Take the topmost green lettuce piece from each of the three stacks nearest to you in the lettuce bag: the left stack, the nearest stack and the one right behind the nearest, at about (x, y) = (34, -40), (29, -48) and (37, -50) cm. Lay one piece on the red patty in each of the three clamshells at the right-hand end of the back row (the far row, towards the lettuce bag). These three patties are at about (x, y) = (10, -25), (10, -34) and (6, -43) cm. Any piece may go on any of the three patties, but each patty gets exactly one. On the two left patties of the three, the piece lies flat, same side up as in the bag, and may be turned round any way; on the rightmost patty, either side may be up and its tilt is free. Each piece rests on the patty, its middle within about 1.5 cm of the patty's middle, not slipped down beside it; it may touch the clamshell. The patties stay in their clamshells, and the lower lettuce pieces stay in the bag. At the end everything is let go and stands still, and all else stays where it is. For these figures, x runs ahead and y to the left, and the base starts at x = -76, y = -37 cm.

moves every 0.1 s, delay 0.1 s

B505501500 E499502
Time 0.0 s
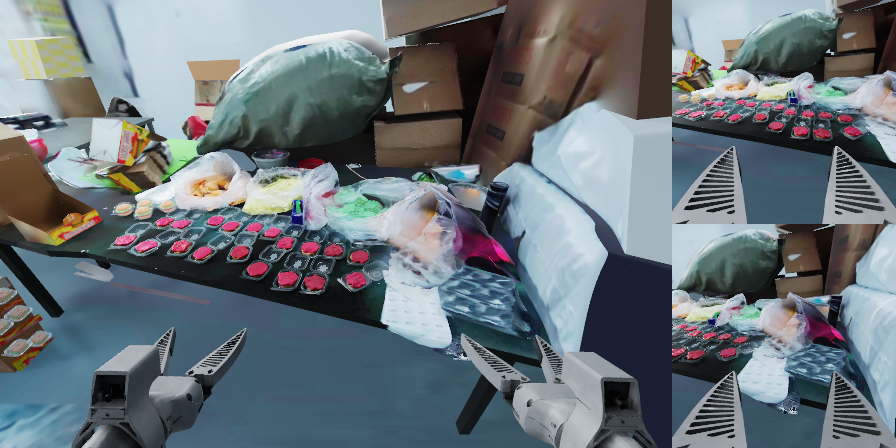C533 R573613325504536593600499496119e547563165 L441611329502534594600500498119e436560165 E500533

B510502500
B514503500
B518504500
B520505500
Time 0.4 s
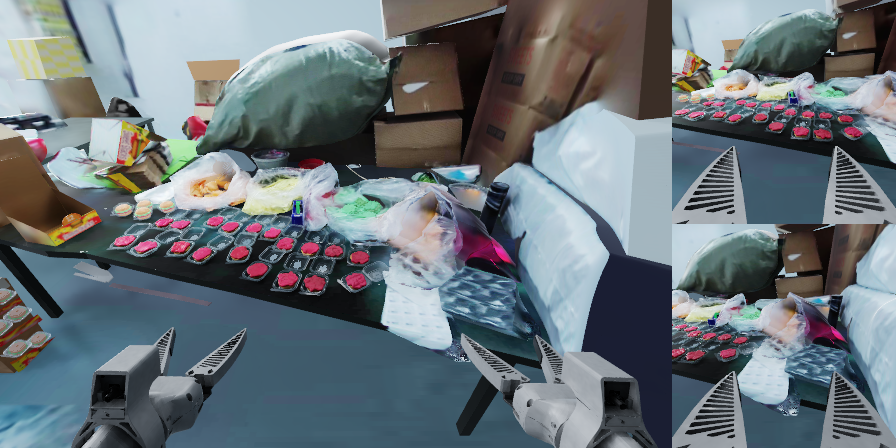C533 R573613325504536593600499496119e547563165 L441611330502534594600500498120e436560166 E500533

B521506500
B521506500
B522506500
B522506500
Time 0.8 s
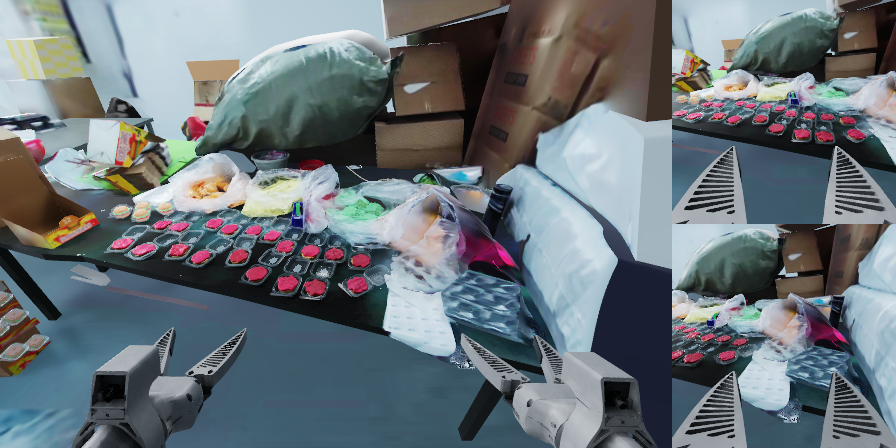C533 R573611327503536593600499497119e549562167 L441610330501534594600500499120e438558166 E500533

B522506500
B521506500
B521507500
B521507500
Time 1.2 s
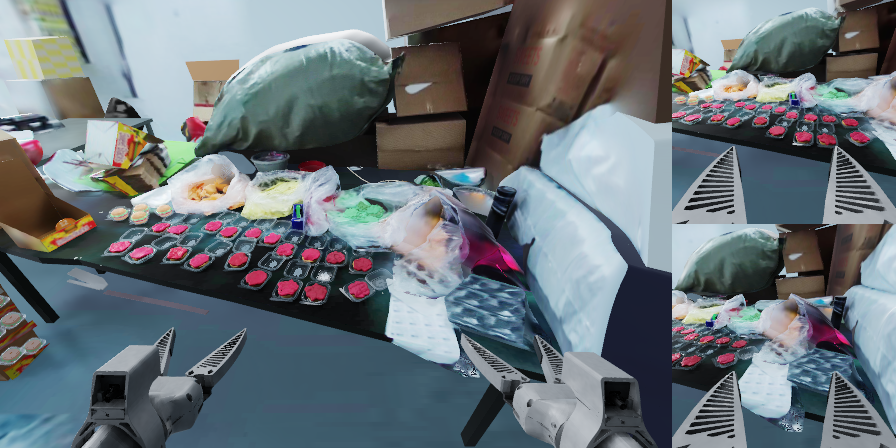C533 R575613326502536593600499498119e554563165 L443611327500534594600500500120e442560163 E500533

B521507500
B522506500
B522506500
B522506500
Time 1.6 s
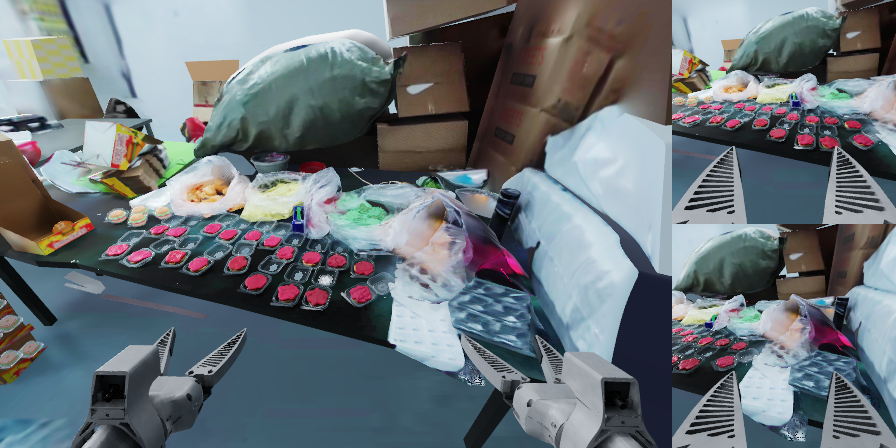C532 R575611327503536593600499498119e551561166 L442609330501534594600500499120e440558165 E500533

B522506500
B521506500
B521506500
B521506500
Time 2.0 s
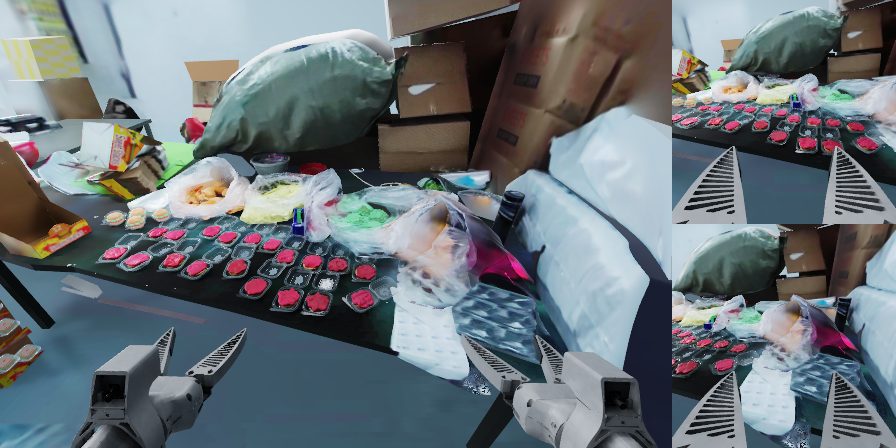C533 R575616323504536593600499497119e550567162 L442614326502534594600500498120e438563162 E500533

B521507500
B521507500
B522507500
B522506500
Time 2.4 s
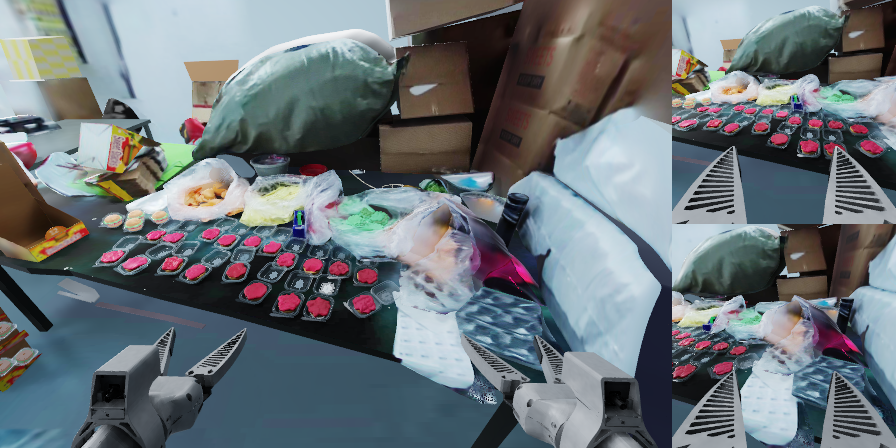C533 R577611322503536593600499497119e553561162 L444609326501534594600500499120e441558161 E500533

B522506500
B522506500
B521506500
B521506500
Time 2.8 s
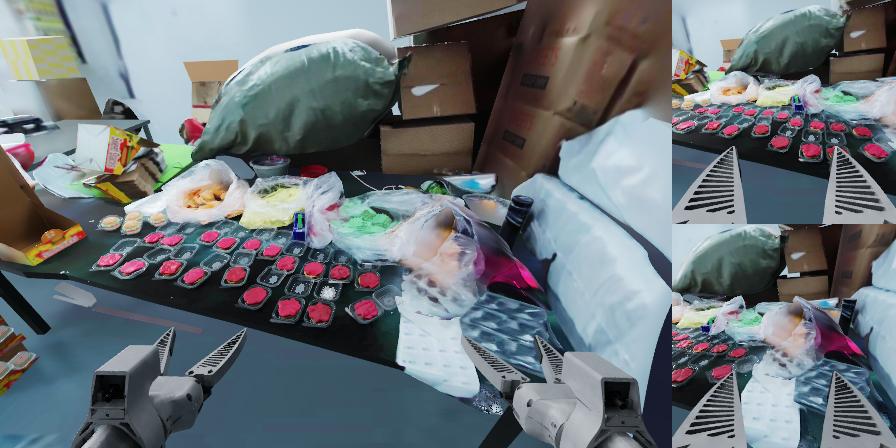C533 R575611329502536593600499498119e553561168 L443609331500534594600500500120e441558166 E500533

B521506500
B521507500
B521507500
B522507500
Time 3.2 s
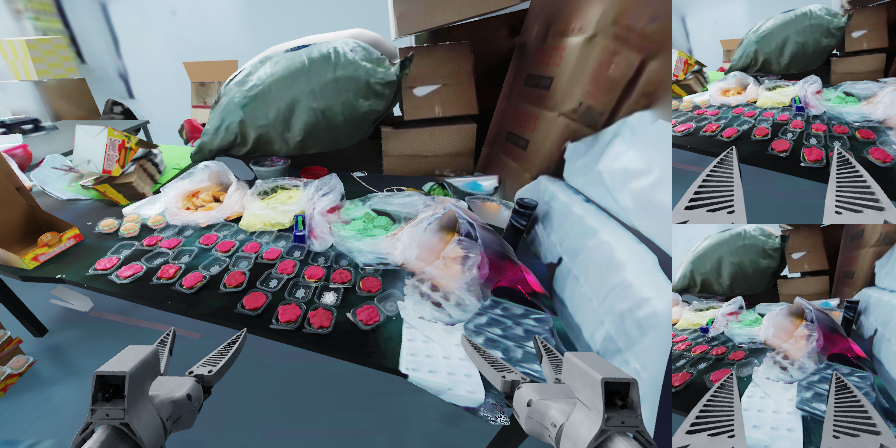C533 R575613326503536593600499497119e551564166 L442611329501534594600500499120e440560165 E500533

B522506500
B522506500
B522506500
B521506500
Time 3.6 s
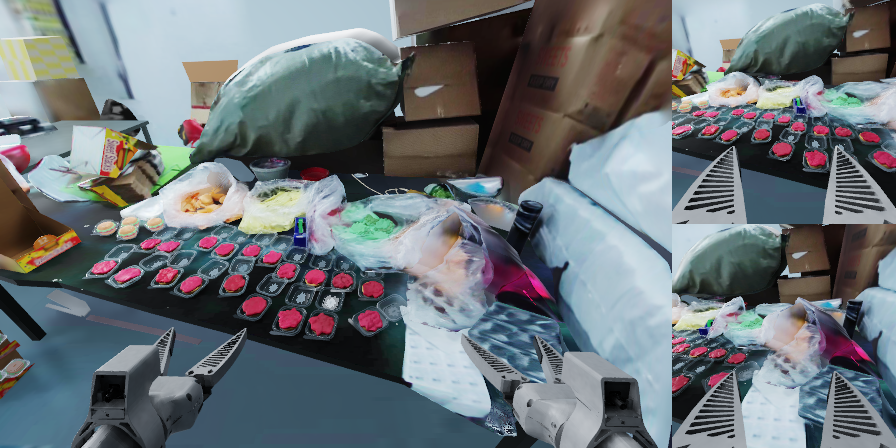C533 R578614325503536593600499498119e555565164 L446613327501534594600500499120e444561163 E500533

B521506500
B521506500
B521506500
B521507500
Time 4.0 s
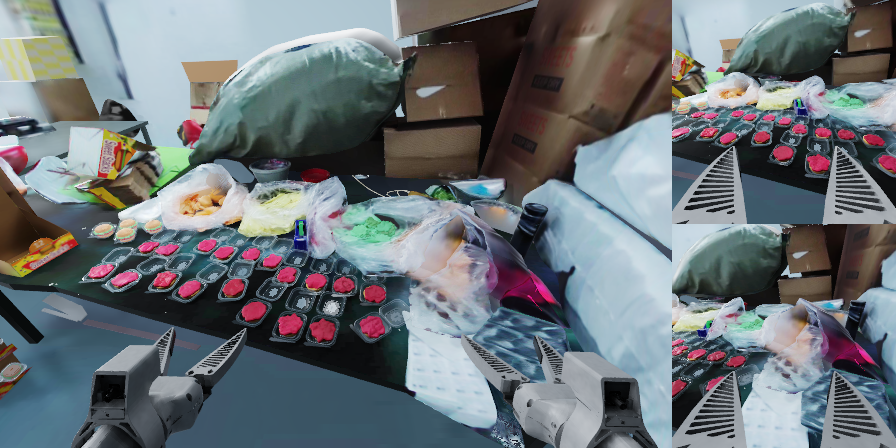C533 R574607330503536593600499497119e550557169 L441605332501534594600500499120e439554168 E500533

B522507500
B522507500
B522506500
B522506500
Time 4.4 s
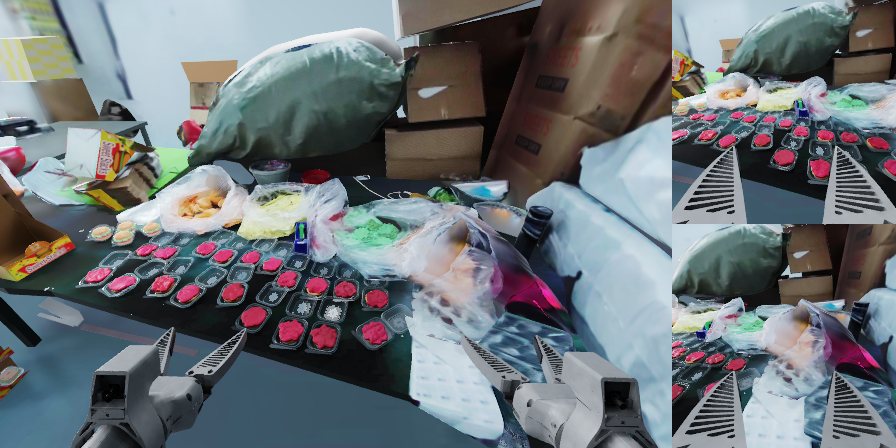C533 R577612328502536593600499498119e555563167 L444610329500534594600500500120e443559165 E500533

B521506500
B521506500
B521506500
B521506500
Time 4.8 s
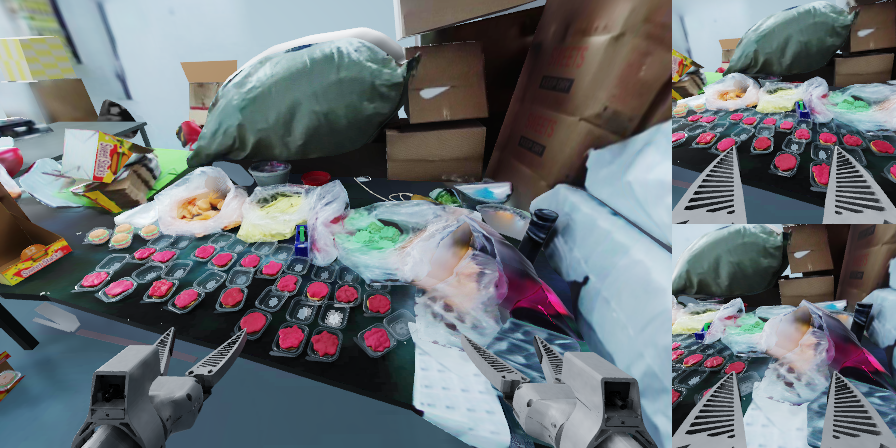C533 R574611329502536593600499498119e552562168 L441610331500534594600500500120e440558167 E500533

B522507500
B522507500
B522507500
B522506500
